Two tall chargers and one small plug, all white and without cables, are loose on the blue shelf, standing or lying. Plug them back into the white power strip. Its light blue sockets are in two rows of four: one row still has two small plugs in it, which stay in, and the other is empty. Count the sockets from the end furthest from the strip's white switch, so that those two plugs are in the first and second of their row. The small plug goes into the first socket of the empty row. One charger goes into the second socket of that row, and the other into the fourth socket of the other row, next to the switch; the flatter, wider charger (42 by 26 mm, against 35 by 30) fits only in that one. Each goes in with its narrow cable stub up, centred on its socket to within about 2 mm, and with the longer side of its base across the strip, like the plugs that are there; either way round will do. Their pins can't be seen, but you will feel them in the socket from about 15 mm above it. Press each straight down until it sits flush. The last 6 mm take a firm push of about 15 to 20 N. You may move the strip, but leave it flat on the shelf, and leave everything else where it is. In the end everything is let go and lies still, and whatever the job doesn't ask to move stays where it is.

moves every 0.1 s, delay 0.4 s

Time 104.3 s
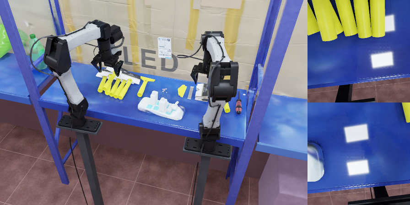C541 R560702512503600508593500463097 L442705543502600507592500461098

R501503501
R502503501
R502503501
R502503501
R502503501
R502503501
R501503501
R501502501
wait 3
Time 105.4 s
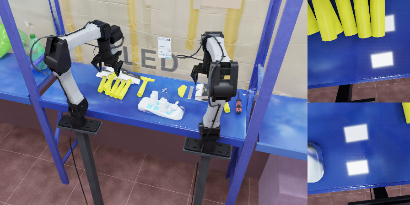C541 R560702512503600508593500463097 L442705543502600507592500461098

hold
hold
hold
hold
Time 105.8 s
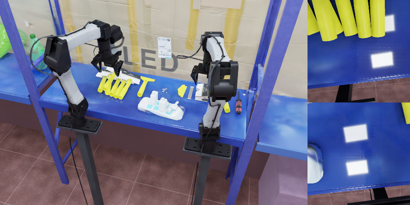C541 R560702512503600508593500463097 L442705543502600507592500461098

hold
hold
hold
hold
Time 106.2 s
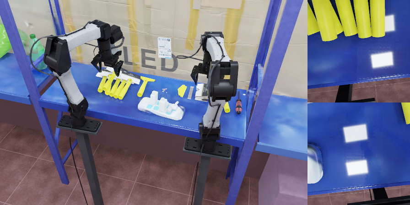C541 R560703512503600508593500463097 L442705543502600507592500461098

hold
hold
hold
hold
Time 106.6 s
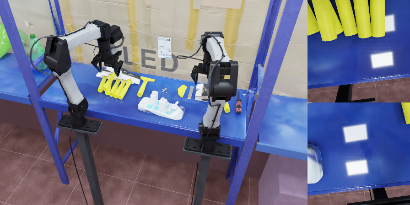C541 R560703512503600508593500463097 L442705543502600507592500461098

done
